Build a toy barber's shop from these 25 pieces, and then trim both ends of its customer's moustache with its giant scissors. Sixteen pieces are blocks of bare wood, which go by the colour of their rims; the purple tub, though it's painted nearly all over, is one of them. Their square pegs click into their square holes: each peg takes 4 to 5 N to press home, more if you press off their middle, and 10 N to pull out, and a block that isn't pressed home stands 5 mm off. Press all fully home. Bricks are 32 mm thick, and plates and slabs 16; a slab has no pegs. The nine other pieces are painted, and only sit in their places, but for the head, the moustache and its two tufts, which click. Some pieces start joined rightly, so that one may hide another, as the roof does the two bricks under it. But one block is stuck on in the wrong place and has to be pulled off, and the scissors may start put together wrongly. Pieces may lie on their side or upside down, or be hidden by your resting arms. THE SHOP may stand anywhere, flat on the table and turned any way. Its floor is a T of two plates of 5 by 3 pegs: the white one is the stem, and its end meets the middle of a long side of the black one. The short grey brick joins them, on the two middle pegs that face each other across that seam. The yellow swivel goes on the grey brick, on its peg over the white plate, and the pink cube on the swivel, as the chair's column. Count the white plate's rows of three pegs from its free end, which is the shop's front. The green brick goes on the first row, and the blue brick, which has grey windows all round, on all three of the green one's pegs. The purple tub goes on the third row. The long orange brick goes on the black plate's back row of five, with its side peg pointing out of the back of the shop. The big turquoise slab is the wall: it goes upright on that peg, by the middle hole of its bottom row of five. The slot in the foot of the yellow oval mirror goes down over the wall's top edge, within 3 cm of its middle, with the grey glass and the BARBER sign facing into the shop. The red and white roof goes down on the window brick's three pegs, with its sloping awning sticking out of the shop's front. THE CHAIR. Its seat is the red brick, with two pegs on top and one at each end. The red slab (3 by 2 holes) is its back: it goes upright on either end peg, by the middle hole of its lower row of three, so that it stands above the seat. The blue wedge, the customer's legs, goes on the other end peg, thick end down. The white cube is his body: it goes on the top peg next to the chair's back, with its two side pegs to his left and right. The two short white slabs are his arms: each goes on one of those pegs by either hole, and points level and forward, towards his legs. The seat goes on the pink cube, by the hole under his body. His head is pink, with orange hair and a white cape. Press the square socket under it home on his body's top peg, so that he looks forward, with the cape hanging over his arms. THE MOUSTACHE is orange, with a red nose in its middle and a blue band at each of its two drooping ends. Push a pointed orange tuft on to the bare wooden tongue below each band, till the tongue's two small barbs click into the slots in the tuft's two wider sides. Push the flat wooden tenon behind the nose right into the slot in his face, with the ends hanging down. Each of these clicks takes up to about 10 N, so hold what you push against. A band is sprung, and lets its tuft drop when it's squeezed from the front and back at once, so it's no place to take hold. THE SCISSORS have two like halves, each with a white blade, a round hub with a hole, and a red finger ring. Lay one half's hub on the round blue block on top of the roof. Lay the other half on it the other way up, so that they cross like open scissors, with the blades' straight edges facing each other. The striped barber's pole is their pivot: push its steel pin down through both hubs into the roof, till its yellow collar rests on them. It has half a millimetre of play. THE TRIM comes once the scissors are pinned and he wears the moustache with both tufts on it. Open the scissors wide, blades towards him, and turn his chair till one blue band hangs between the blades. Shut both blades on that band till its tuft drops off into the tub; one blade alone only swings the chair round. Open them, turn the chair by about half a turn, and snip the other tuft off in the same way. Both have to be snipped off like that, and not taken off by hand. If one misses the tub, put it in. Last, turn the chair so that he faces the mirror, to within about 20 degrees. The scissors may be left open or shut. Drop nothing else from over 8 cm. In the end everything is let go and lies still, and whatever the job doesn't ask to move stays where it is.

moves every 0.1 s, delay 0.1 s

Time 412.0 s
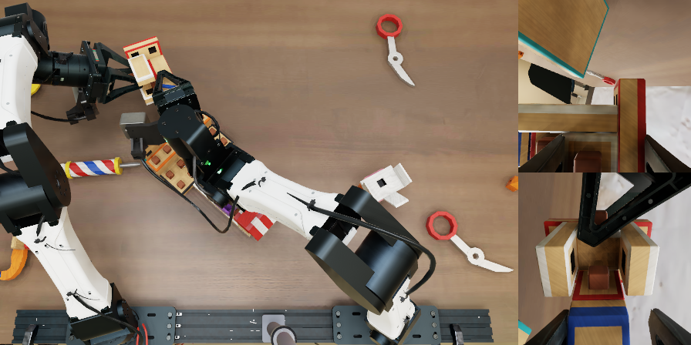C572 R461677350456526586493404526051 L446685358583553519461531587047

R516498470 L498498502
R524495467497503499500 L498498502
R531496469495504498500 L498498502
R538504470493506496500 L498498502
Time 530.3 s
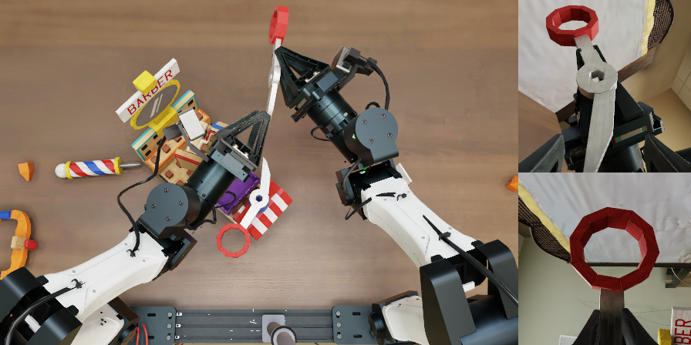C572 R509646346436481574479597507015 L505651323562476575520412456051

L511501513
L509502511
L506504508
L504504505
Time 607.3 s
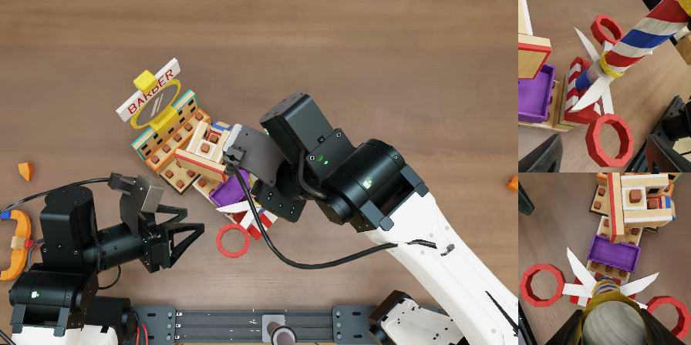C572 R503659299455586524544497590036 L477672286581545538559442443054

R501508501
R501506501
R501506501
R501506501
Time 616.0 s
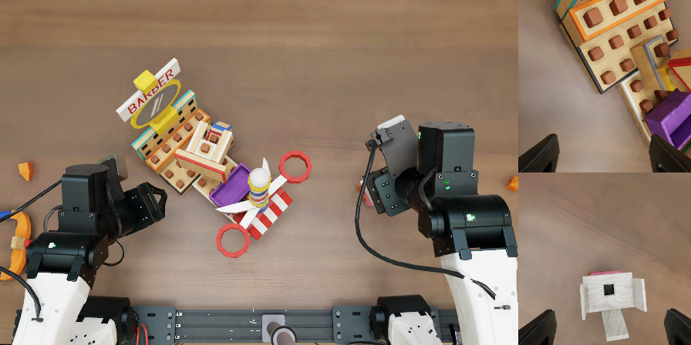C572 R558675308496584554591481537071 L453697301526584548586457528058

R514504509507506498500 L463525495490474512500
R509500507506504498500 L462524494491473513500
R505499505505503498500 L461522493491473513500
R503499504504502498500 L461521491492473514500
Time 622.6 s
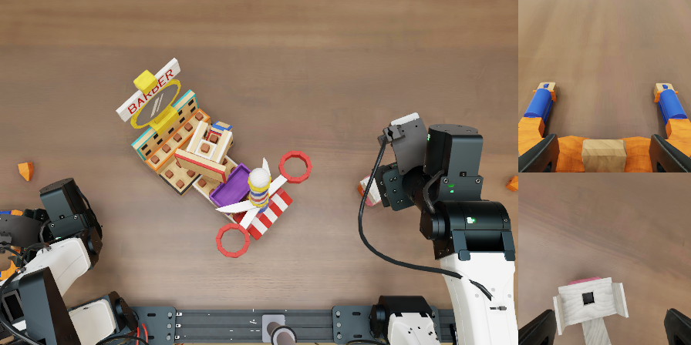C572 R563677311501581559593478528071 L385712284411546499500501600058

L501501497
L501502497
L501502497
L501502497
L501502497
L501502497
L501501497
L501501497
L501501498
L501501498
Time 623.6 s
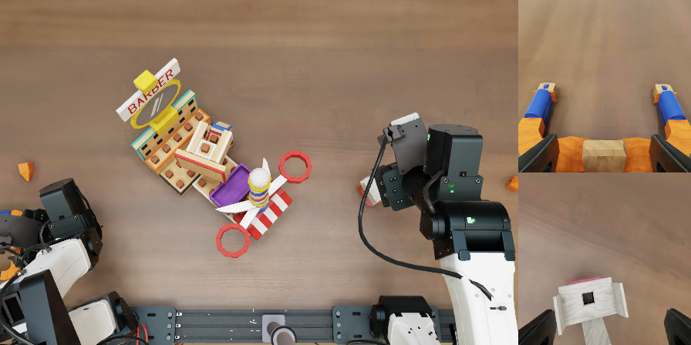C572 R563677311501581559593478528071 L385712284411546500500500600058

L501501498
L501501498499500500460
L501501498499500500460
L501501498499500500469
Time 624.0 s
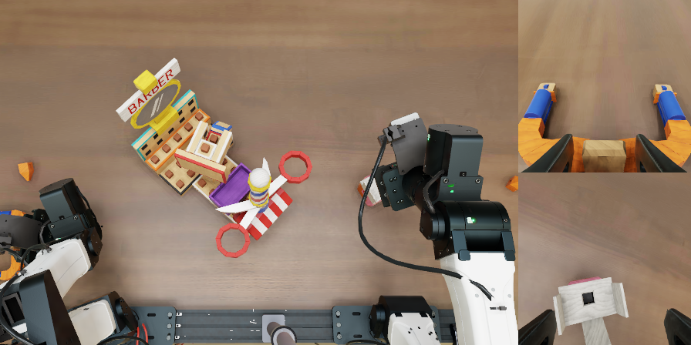C572 R563677311501581559593478528071 L385712284411546500500500600032

L501501498499500500485
L501501498499500500486
L501501498499500500486
L501501498
L500501498
L500501498
L500501498
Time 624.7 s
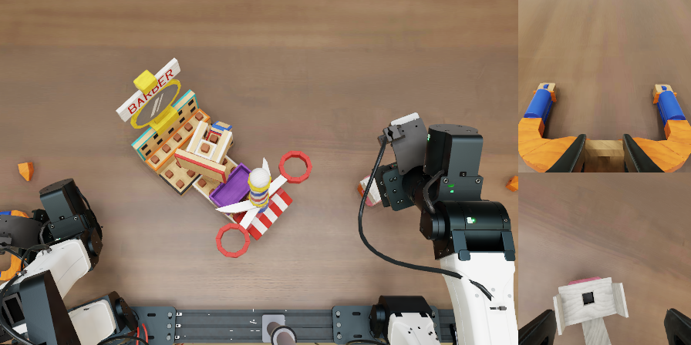C572 R563677311501581559593478528071 L385712284411546500500500600024

L500501498
L500501498
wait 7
R489493496500493502481 L500490499498500499490
R477485492501487505481 L500479499497500499490
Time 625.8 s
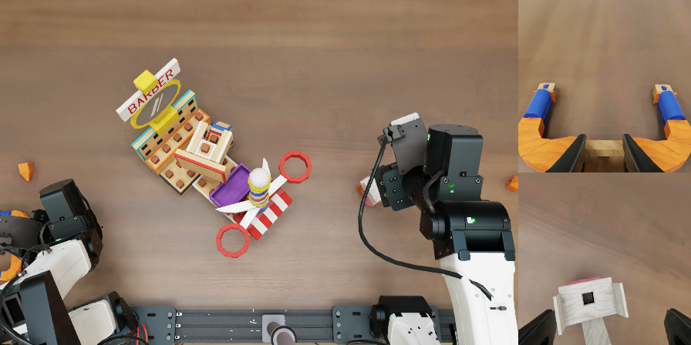C572 R563677311501581559593478528071 L385712284411546500500500600024

R469476492503482508489 L504466504500502498490
R466468495507480510500 L507457512503504498490
R464464497509479511500 L515454515507506494490
R461464497510477511500 L523456514508508491490
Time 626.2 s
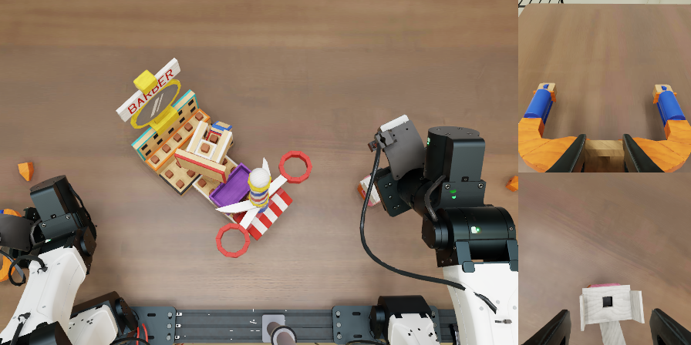C572 R556672309488579561589482541053 L386702284412547501501499600024

R459460500512476511500 L530455512511510487490
R459456502515476512500 L535455510512511485490
R462458504514478512500 L535458508512510484490
R464460506514479511500 L535462507511510484490
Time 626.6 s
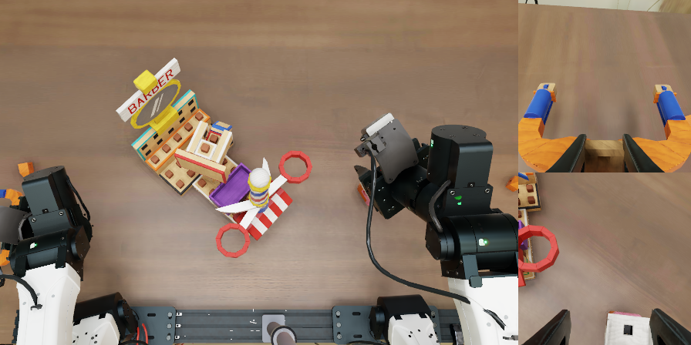C572 R545663309468571563581486557053 L394687288418554517511487598024

R468464508512482510500 L530469505509508486490
R467463506512480510500 L532464507511509485490
R465460504513479511500 L535457510514510484490
R464459501513479511500 L536453513515510484490
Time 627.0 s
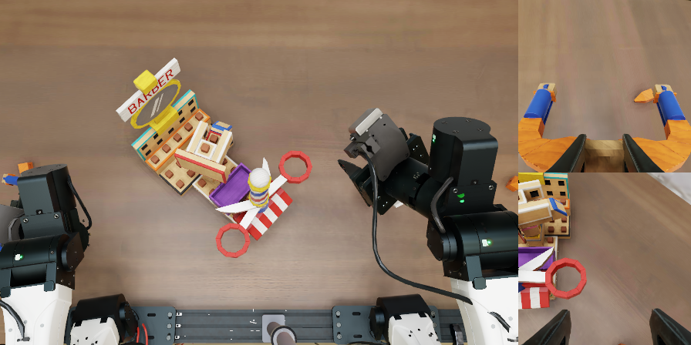C572 R537655309452562562571487569053 L403677289428563529519477595024

R465459500513479511500 L535456513514509484490
R471465500511483509500 L529467510511507486490
R474467500511484509500 L528467510511507486490
R473468500511484509500 L528465511512508486490
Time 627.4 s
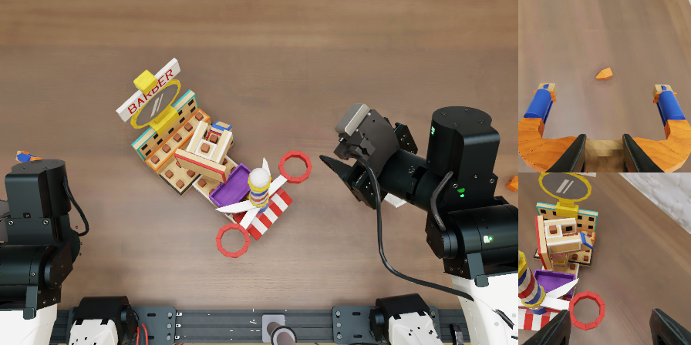C572 R529647309438553558561486578053 L412664292439567543524463590024

R475468500511484508500 L528463513513508487490
R474466500511484509500 L529460513515508487490
R474466500511484509500 L530460514514508486490
R475467499510485509500 L528461513514507487490
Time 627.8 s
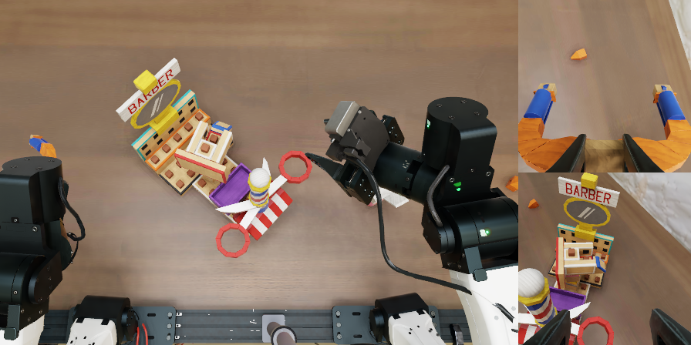C572 R522642309428546552551485584053 L419656294451569553526453585024

R477468499510485508500 L529459514514507486490
R478469499510486508500 L531459513515508486490
R480471499510487507500 L529459513515508486490
R479473499509488507500 L531459515516508485490
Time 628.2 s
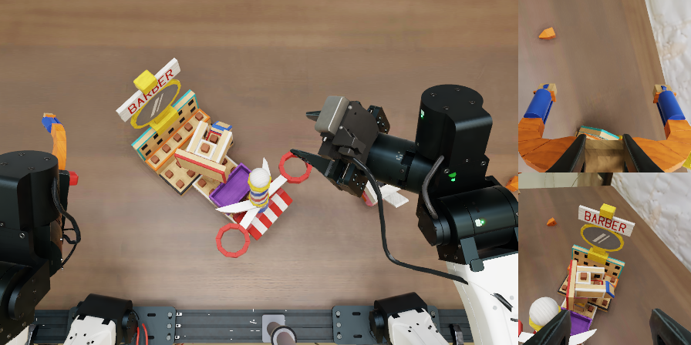C572 R515636308418537544541482590052 L428644297465568565527441576024

R478474501509488507500 L532459516517509484490
R480477501508490506500 L530463516516508486490
R480483505506493505500 L533467517518509484490
R480487507505496504500 L538469519521510482490
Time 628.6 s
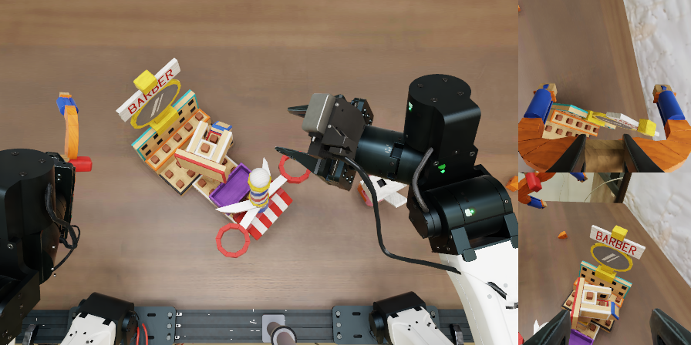C572 R509632308413532538533479592052 L435637300478564573526431568024

R485488507504498504500 L543473520524512479490
R492490508503500503500 L545479521525513477490
R498491507503501502500 L545480520526513476490
R498493506 L546476522527513476490
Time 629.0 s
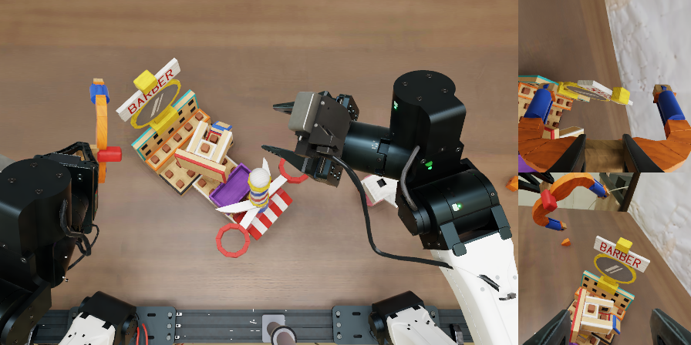C572 R505631308411529536530478593052 L445637303495556583522420556024

R498493505 L548472522528514475490
R498493505 L548471522528514475490
R498494505 L548468520528514474490
R498494505 L547464518528514473490
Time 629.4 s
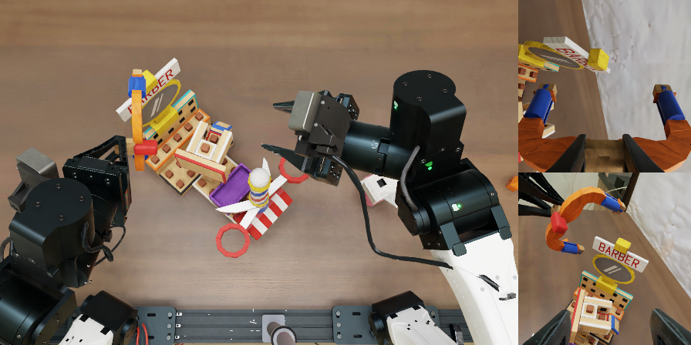C572 R505631309411529536530477593052 L457641307513542590514410540024

R498494505 L547461516528514473490
R498494505 L546459514529515473490
R498494505 L545459513529515473490
R499494504 L543457512528515473490
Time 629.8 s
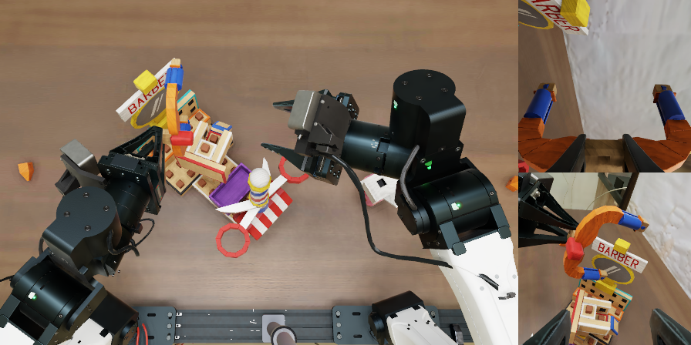C572 R505631309411529536530477593052 L468644312529525592503403526024

R499493503 L533454507524512477490
R499493502 L531451504524512478490
R499493502 L529451500525512478490
R499493502 L524455498522511480490
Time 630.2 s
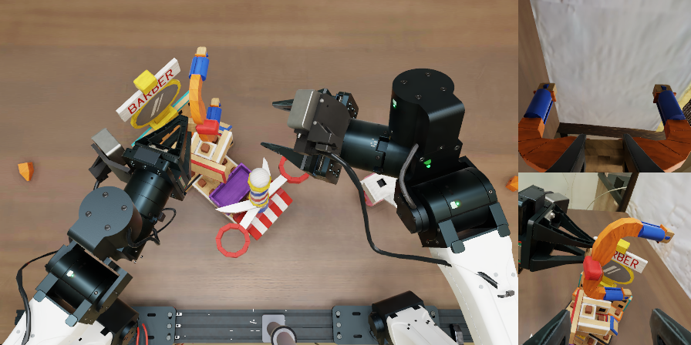C572 R505631309411529536530477593052 L477644317539509592492401514024

R499493502 L523457497521511481490
R499493502 L521454495521510481490
R499494502 L519457494520510482490
R499495502 L517460493518509484490
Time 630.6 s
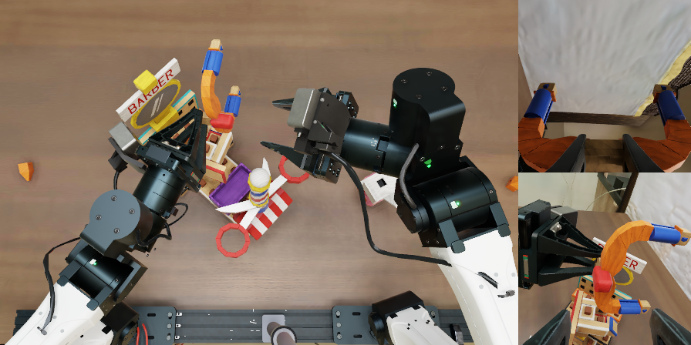C572 R505630309411529536530477592052 L482643319544496590482402504024

R500497501 L515460492517509485490
L515461492516509486490
L513464491514508487490
L513466491514508488490
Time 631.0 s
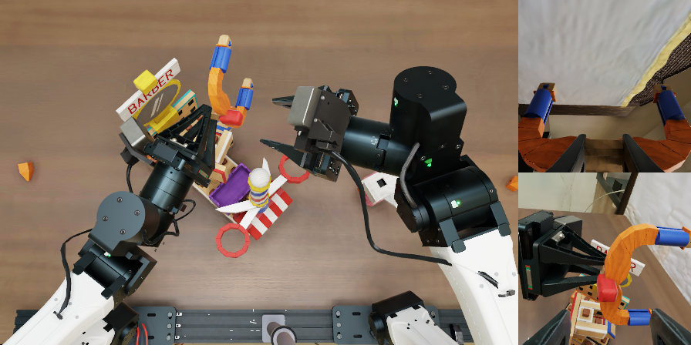C572 R505629310411528537531476592052 L485642320547487587476403499024

L513468491513508488490
L511469491512507489490
L509470490511507490490
L506469489510506491490
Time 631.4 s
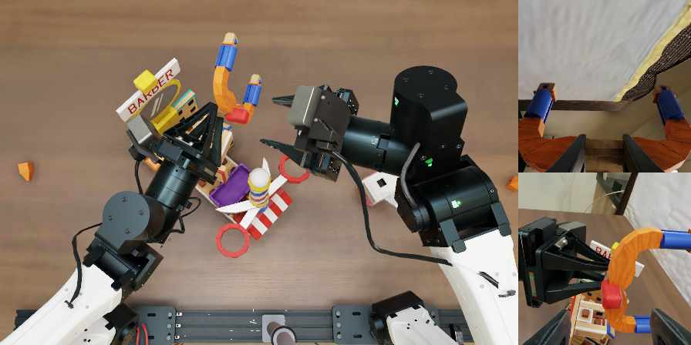C572 R505629310411528537531476592052 L487641320548483586473404496024

L506470489510506492490
L506473490509505493490
L506473490508505493490
L505475491508505493490
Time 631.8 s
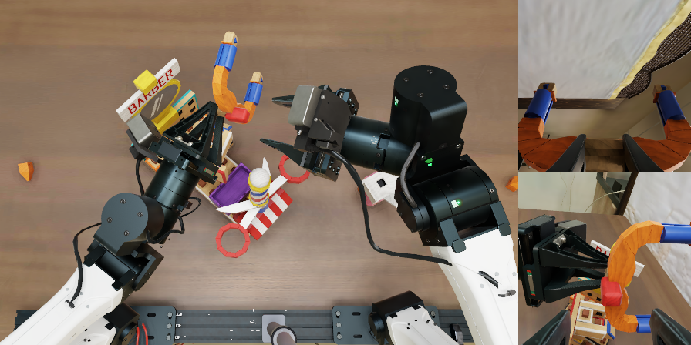C572 R505629310411528537531476592052 L488640320549480585471404494024

L505475491508505493490
L505475491508505493490
L505475491508505493490
L505476491508505493490
L505476491507505493490
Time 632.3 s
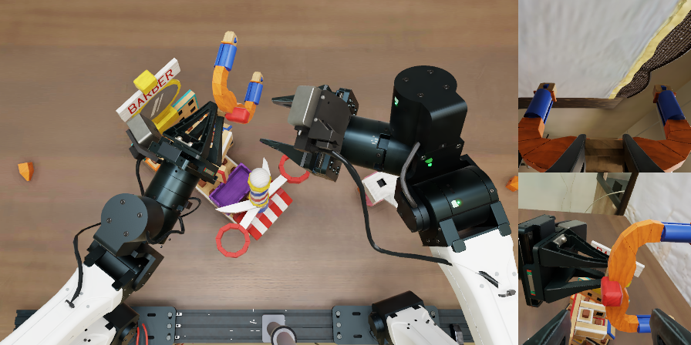C572 R505629310411528537530476592052 L488640320549480585471405494024

L505476491507505494490
L506476491507505494490
L506476491507505494490
L506476491507505494490
L506476491507505494490
L500500500500500500490
L500500500
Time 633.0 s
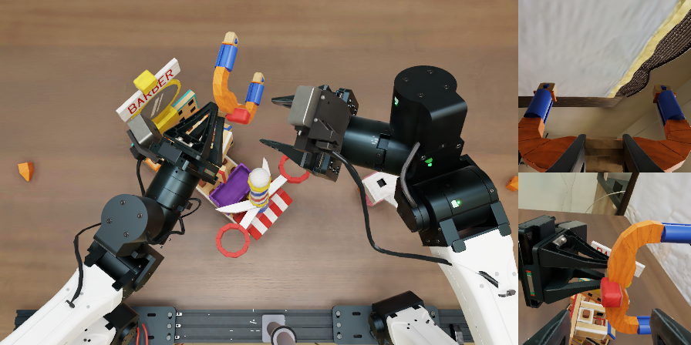C572 R505629310411528536530476592052 L488639320549479584470405494024

hold
hold
L499497500
L499497500
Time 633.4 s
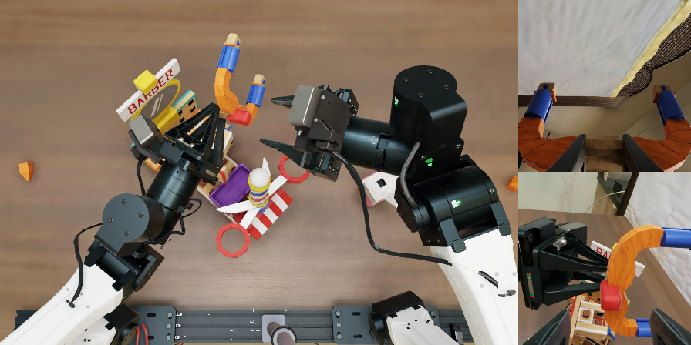C572 R505629310411528536530476592052 L488640320550481585471404495024

L500498499
L500499499500500500490
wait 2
L500497499
L500496499
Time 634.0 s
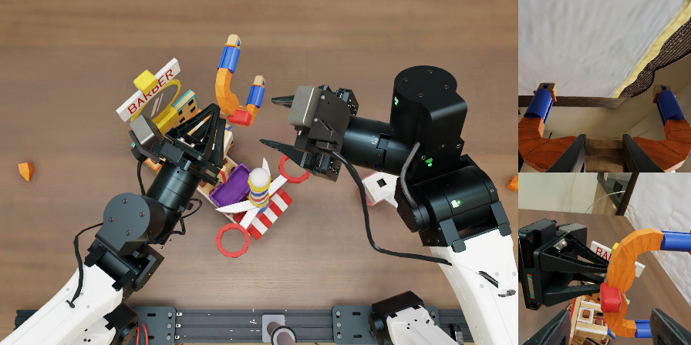C572 R505629310411528536530476592052 L488641320550482585472404496024

L500496499
L500496499
L500496499
L500496499
L500496499
L500496499
L500496499
L500496499
L499496499
L499496499
L499496499
L499496499
L499496500
L500497500
L500497500
L500497500
L500497500
L500497500
L500497500
L500497500
L500497500
L500497500
L500497500
L500498500
L500498500
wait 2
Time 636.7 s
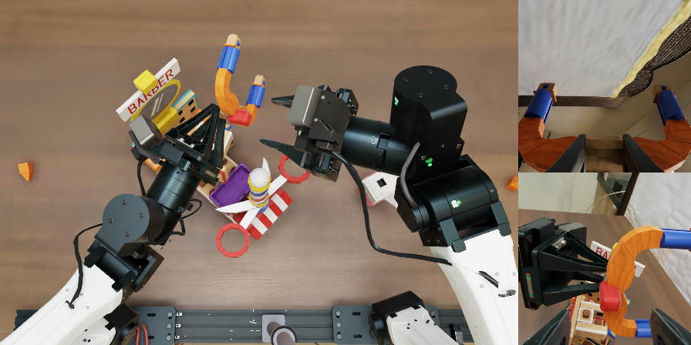C572 R505629310411528536530476592052 L488640319550481585471404495024

L501492498503502498490
L504479494507504494490
L504473492509505493490
L504478493507505494490
L504485496504504496490
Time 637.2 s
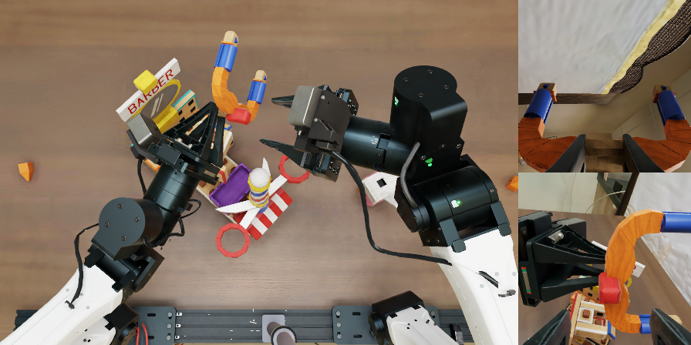C572 R505629310411528536530476592052 L488636318550474583467406491024

L503492498502503498490
L503495499
L503496499
L503497500
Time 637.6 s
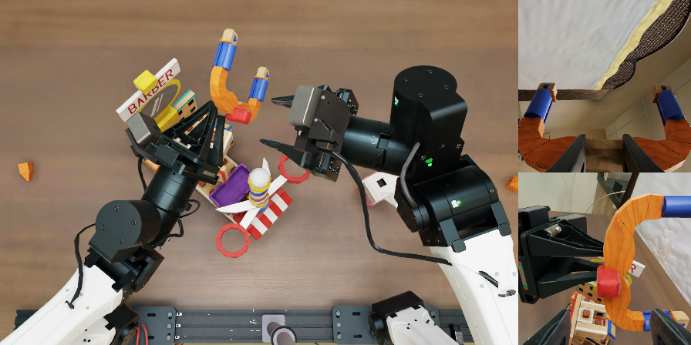C572 R505629310411528536530476592052 L488634318550471581465407489024

L503497500
L503497500
L503497500
L503497500
L503498500
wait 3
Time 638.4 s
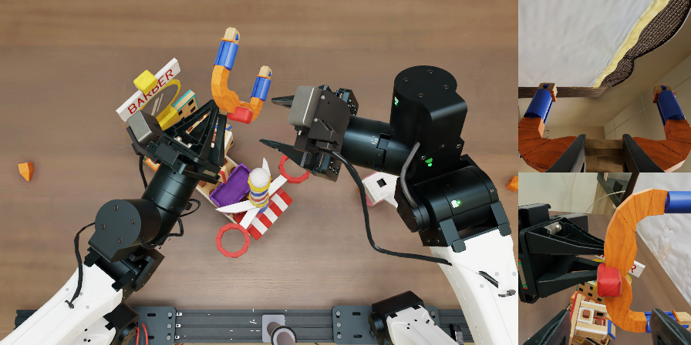C572 R505629310411528536530476592052 L489633317551471581465407489024

hold
R493501503
R487503505501500501500
R487503506
R487503509
R489505510
R488507511
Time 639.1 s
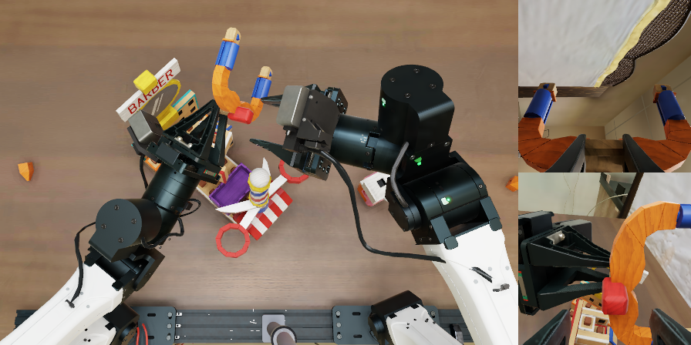C572 R501629310410527535529476593052 L489633318552471581465407489024

R489508510
R492508509
R493507508
R492508508
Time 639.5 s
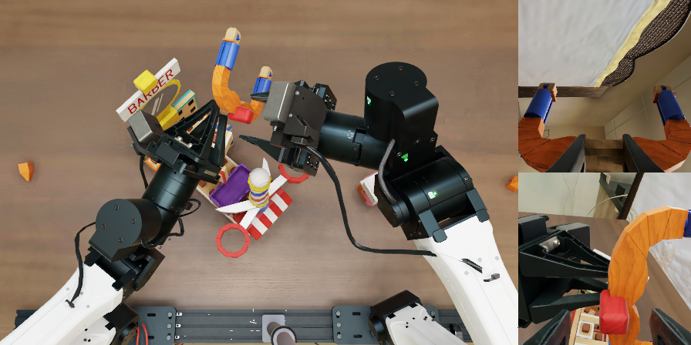C572 R498629311410527535529475593052 L489633318552471581465407489024

R491509508
R493508507
R496507506
R498506505
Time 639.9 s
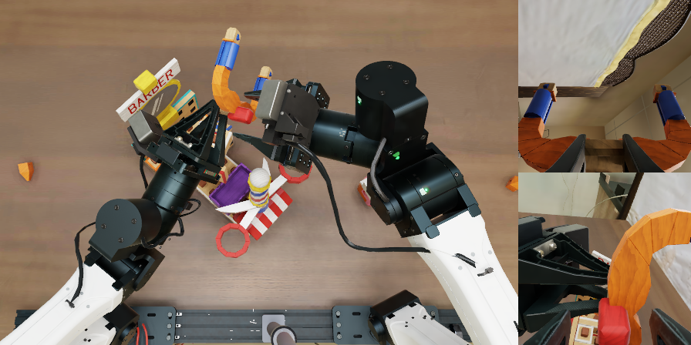C572 R496630312410527535529475592052 L489633318552471581465407489024

R498506505
R498506504
R499506503
R499504503
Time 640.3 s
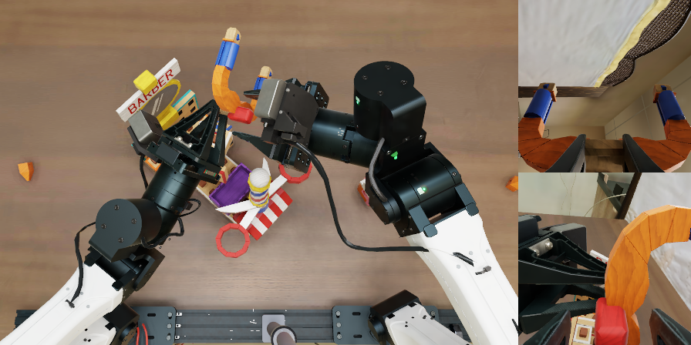C572 R496631313411527536530475592052 L489633318552471581465407489024

R499504502
R499503502
R499503502
R499504502
R499503502
R499503502
R499504502
R499504502
R499504502
R499504502
R499504502
R499503502
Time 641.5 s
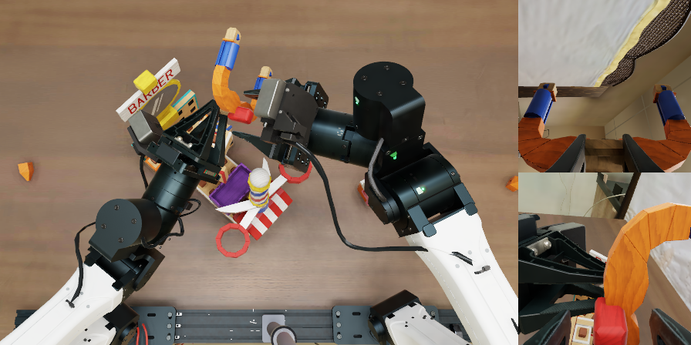C572 R496631313411527536530476592052 L489633318552471581465407489024

hold
hold
R500500500500500501460
R500501500500500501460
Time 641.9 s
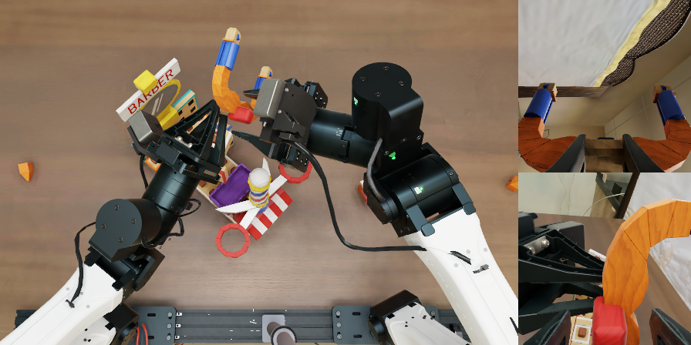C572 R496631314411527537531476592043 L489633318552471581465407489024

R500501500500500500466
R501500501500501500482
R501500501500501500482
R501500501500501500482
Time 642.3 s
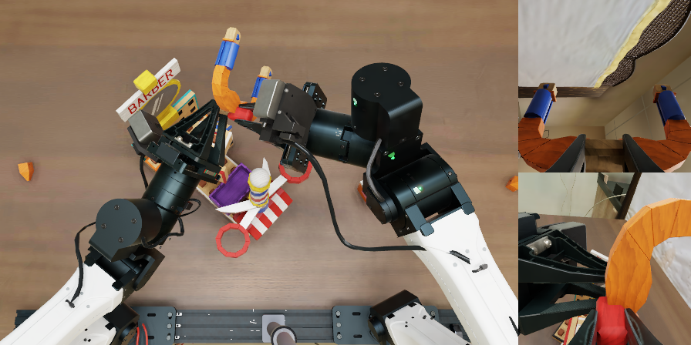C572 R496632313411526536530476592018 L489633318551471581465407489024

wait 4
L500500500500500500525
L500500500500500500525
L500500500500500500518
R500497499
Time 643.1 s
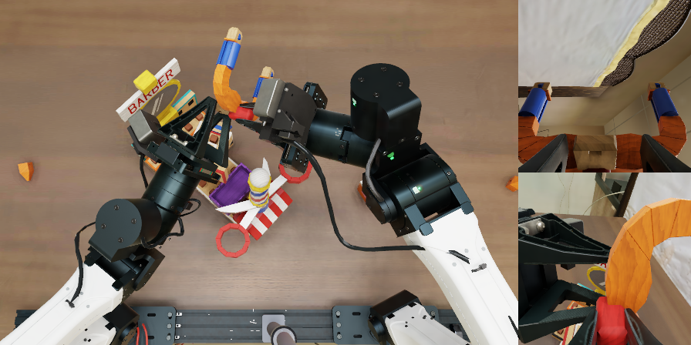C572 R496633314411527537531477592018 L489633318552471580465407489047

R500496499 L493513493497499502500
R500496499 L487525485494497504500
R500496499 L485532483493497505500
R500496499 L479541484491498509500
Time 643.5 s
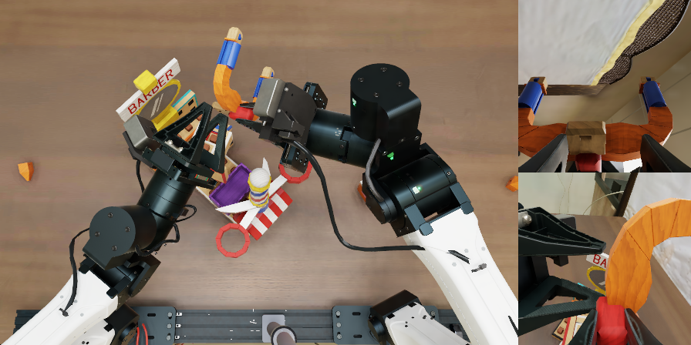C572 R496633314411527537532477592018 L487633314552469580464408488047

R500496499 L474547488490499514500
R499497499 L479543493491499513500
R499497499 L478538498491501516500
R499497499 L479537503490504519500
